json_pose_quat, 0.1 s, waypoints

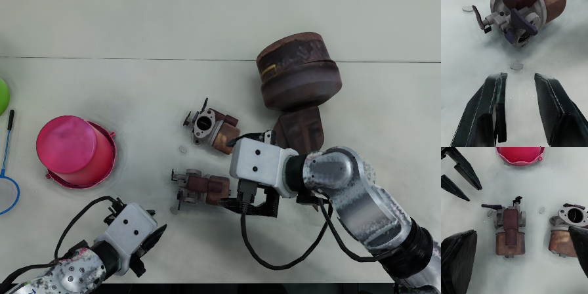R 256 -25 142, 10 75 -65, 99 -14 0, 79. L 191 87 55, 51 -52 -68, -71 -71 2, 25. Camera 159 3 721, 23 -3 -97, 1 -100 3
{"right": {"position": [0.256, -0.025, 0.142], "rotation": [0.274, -0.685, -0.597, -0.314], "gripper": 0.079}, "left": {"position": [0.191, 0.087, 0.055], "rotation": [0.160, 0.849, -0.347, 0.365], "gripper": 0.025}}

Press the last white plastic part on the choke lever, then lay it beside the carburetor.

{"right": {"rotation": [0.273, -0.686, -0.597, -0.314], "gripper": 0.080}, "left": {"position": [0.188, 0.096, 0.087], "rotation": [0.162, 0.845, -0.342, 0.378], "gripper": 0.026}}
